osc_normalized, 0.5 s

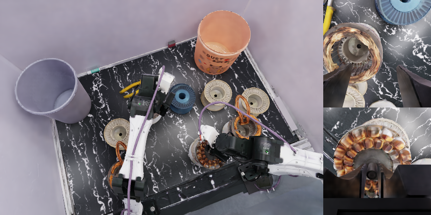R 144 -80 189, 33 42 -84, 72 -69 -6, 16. L 402 64 209, 34 -41 -84, -76 -65 1, 73. Camera 122 145 1045, 29 -11 -95, -33 -94 0

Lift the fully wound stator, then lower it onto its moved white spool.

[0.000, -0.002, -0.002, -0.004, -0.008, 0.002, 1.00, 0.010, -0.004, 0.000, 0.003, -0.002, 0.004, -0.67]
